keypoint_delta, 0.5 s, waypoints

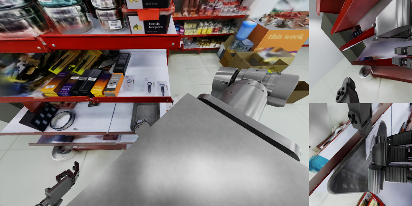R -113 727 279, -20 91 37, 16 40 -90, 0, tips -60 -76 128, -62 -99 123, -34 -84 67, -6 -90 64. L -655 832 -16, -92 28 28, 34 22 91, 129, tips -62 47 147, -94 191 126, -74 219 119, -11 105 32. Base. Head -45 55. Camera 805, -1 81 58, 100 2 0

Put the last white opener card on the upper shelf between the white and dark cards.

R499486511502500498502500498t500499498m501500503r500500500 L500499499503501505498500498t500500500i500501500m500500500r500500500 B500500500 E501500
